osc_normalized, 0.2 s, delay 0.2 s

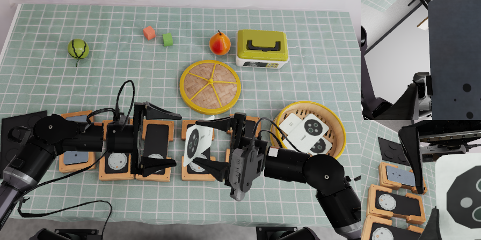R 194 -50 343, 32 90 -29, 79 -9 60, 73. L 201 9 338, 5 -97 -22, 76 -11 64, 94. Camera 9 -4 872, 40 -1 -91, -1 -100 1

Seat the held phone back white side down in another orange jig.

[-0.022, 0.020, 0.021, 0.018, -0.019, 0.018, -0.23, -0.004, 0.001, 0.003, 0.000, 0.000, 0.000, -0.88]
